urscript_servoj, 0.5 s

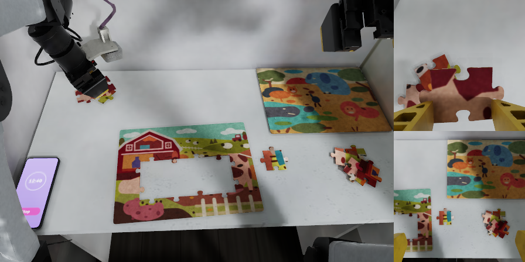R joints -12 77 98 -83 -6 -12, 277 -270 321, 49 0 -87, 2 -100 1, 94. L joints 2 124 100 -60 15 57, 443 203 70, 12 -25 -96, -83 -55 4, 49. Camera -37 -8 571, 56 -4 -83, -5 -100 2
servoj([-0.2038, 1.3368, 1.7132, -1.4449, -0.1033, -0.2011]) # right
rq_move(0) # right
servoj([0.0339, 2.1597, 1.7452, -1.0396, 0.2570, 0.9994]) # left
rq_move(123) # left

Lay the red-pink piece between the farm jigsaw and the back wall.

servoj([-0.0623, 2.1530, 1.6834, -1.0503, 0.3364, 1.3854]) # left
rq_move(135) # left
